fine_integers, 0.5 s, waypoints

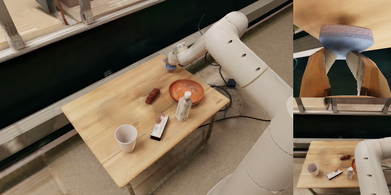R 805 -343 55, 60 -32 -73, 46 89 -1, 66. Camera 20 542 952, 52 -45 -73, -65 -76 0
80467,-34342,5550,5696,23351,-2408,6581

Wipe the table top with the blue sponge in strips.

80487,-20174,8307,4458,23541,-1778,2962
